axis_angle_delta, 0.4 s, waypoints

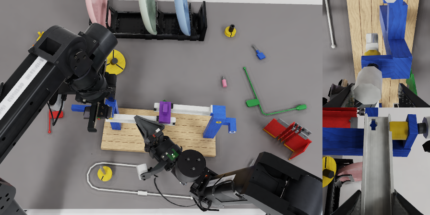R 279 34 154, 75 67 -1, 0 1 100, 26. L 287 101 218, 3 -21 -98, 100 -7 5, 35. Camera -5 9 853, 42 -4 -91, 0 -100 4

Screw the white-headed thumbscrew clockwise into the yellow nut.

right position: 0.0 0.0 0.0; rotation: 0.30 0.88 -0.38 0.2; gripper: 0.0
left position: -0.2 0.6 -0.3; rotation: 0.57 0.13 0.81 18.1; gripper: 3.6
